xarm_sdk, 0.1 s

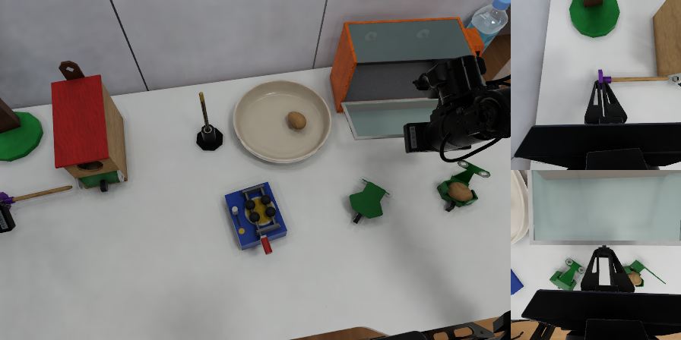R 379 -319 76, 36 -4 -93, -12 -99 0, 18. L 402 471 52, 71 4 -70, 6 -100 0, 7. Camera 82 49 673, 44 -8 -89, -18 -98 0
right.set_servo_cartesian([379.0, -319.0, 75.7, -180.0, -21.4, -6.6])
right.set_gripper_position(157)
left.set_servo_cartesian([401.7, 471.3, 52.1, 179.7, -45.4, 3.4])
left.set_gripper_position(61)

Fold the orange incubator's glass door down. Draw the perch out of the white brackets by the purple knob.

right.set_servo_cartesian([377.8, -319.2, 41.2, -180.3, -15.1, -6.5])
right.set_gripper_position(25)
left.set_servo_cartesian([402.5, 473.2, 53.0, 179.7, -45.3, 2.9])
left.set_gripper_position(19)
